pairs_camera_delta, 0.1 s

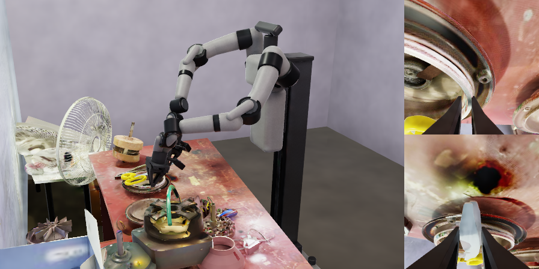R -150 123 1863, -31 95 0, 76 25 -60, 22. L -191 188 1727, -25 94 22, 42 31 -85, 10. Camera 821, 0 -94 -34

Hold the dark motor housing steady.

R: position x=+4 y=-11 z=+11 rotation rx=-0.1 ry=-0.1 rz=+0.5 grip=-22 | L: position x=+0 y=+0 z=+0 rotation rx=-0.1 ry=+0.1 rz=+0.0 grip=-10
